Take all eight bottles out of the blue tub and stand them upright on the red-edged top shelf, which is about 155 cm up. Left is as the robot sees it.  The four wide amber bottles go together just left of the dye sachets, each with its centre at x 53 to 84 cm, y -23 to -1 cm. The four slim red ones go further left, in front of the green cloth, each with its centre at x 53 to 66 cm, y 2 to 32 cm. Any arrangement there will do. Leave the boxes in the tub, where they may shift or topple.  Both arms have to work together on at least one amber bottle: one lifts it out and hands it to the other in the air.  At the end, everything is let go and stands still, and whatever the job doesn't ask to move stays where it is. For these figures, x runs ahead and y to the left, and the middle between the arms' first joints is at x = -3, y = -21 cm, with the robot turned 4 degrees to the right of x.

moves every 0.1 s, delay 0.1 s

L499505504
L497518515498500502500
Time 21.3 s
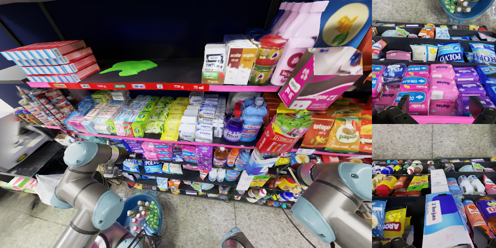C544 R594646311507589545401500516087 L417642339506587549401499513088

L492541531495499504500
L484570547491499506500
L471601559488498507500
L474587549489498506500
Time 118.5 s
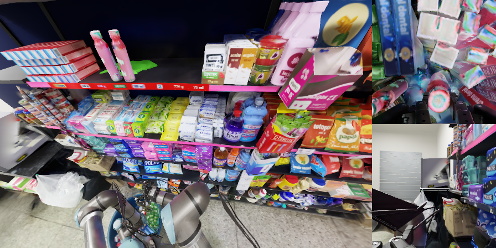C544 R393719320404500529529500596087 L335888283500600500436500423033

L501475500
L500475500
L500475500
L501480500
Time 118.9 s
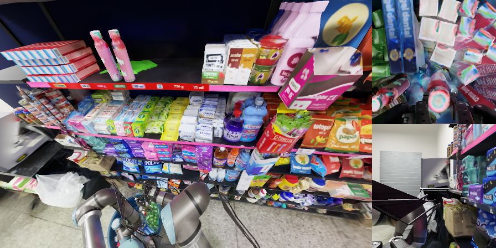C544 R393719320404500529529500596087 L335882283500600500436500423033

L501480499
L501480499
L501478499
L501477500
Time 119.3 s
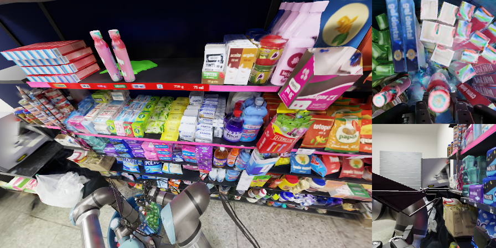C544 R393719320404500529529500596087 L335877283500600500436500423033

L501476500
L500475500
L500475500
L500475500
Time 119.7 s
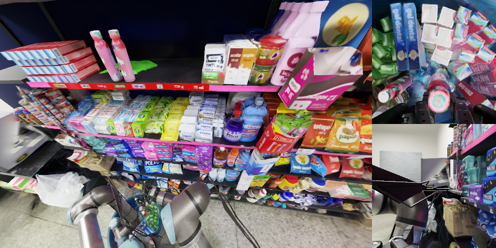C544 R393719320404500529529500596087 L335871283500600500436500423033

L501480500
L501480499
L501480499
L501478499
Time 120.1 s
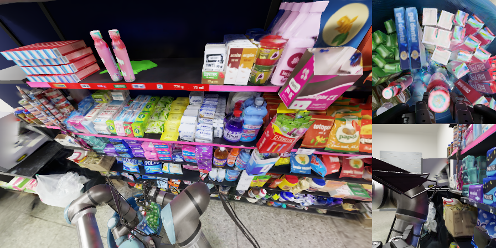C544 R393719320404500529529500596087 L335866283500600500436500423033

L501477500
L501476500
L501475500
L501475500
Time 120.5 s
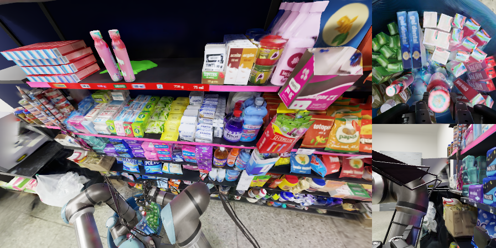C544 R393719320404500529529500596087 L335861283500600500436500423033

L501475500
L500480500
L501486500
L501492499
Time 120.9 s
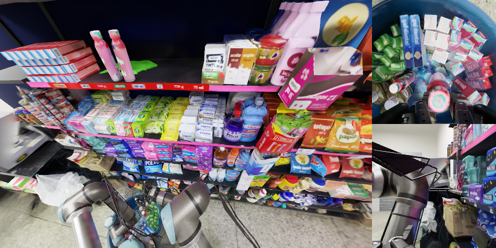C544 R393719320404500529529500596087 L335855283500600500436500423033

L501496499
L501498499
hold
hold
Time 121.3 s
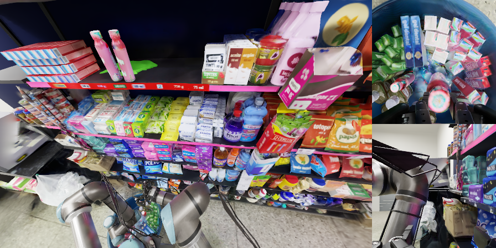C544 R393719320404500529529500596087 L335854283500600500436501423033

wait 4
L498499503500501501490
L495494509500502501490
L489486520500504500490
L482475533499506500490
L476463547499508500490
L471450561500510500490
L469436572500513500490
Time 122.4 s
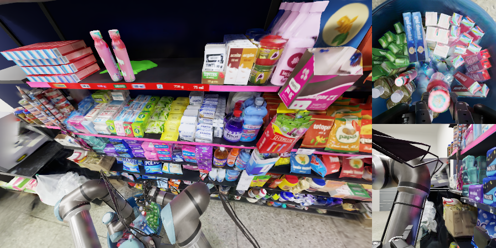C544 R393719320404500529529500596087 L331849290500600500433500426033

L469421581500515500490
L472406588500517500490
L480423569500513500490
L484411571500514500490
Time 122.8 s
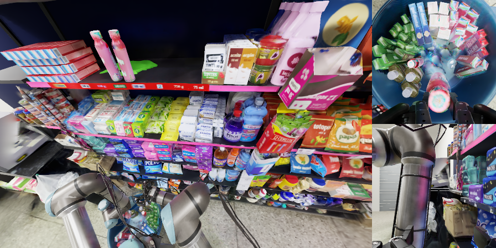C544 R393719320404500529529500596087 L323829310500600500424500435033

L490398572500515500490
L494417557500512500490
L499400561500515500490
L506385561500516500490
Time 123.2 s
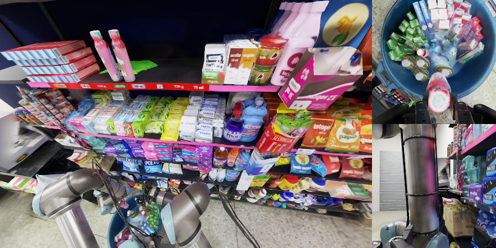C544 R393719320404500529529500596087 L321807325500600500417500444033

L507405548500513500490
L514388548500515501490
L522375543500517501490
L519398533500514501490
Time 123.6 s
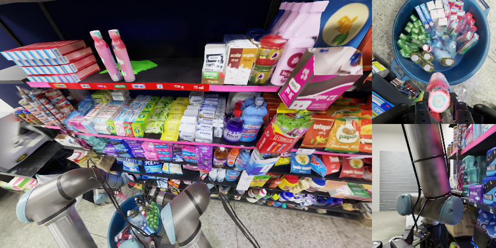C544 R393719320404500529529500596087 L322785337500600500412500453033

L526385528500515500490
L534376521500516500490
L529400514500513500490
L536390508500514500490
